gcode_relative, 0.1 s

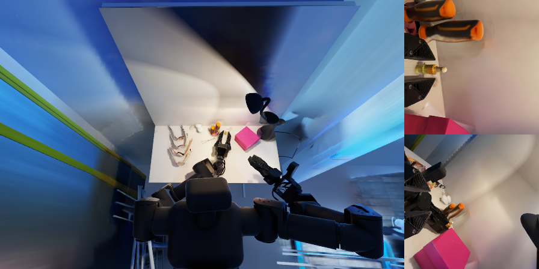R 307 -249 167, 74 62 -24, 39 -70 -59, 29. L 519 -131 16, 95 -24 -22, -24 -97 0, 27. Camera -9 1 1198, 40 1 -92, 1 -100 -1

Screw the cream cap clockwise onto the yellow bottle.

T1 G91 G1 X0.0 Y0.0 Z0.0 A0.0 B0.0 C0.0 S29.7
T2 G91 G1 X-15.6 Y3.4 Z4.5 A0.0 B0.0 C0.0 S28.1
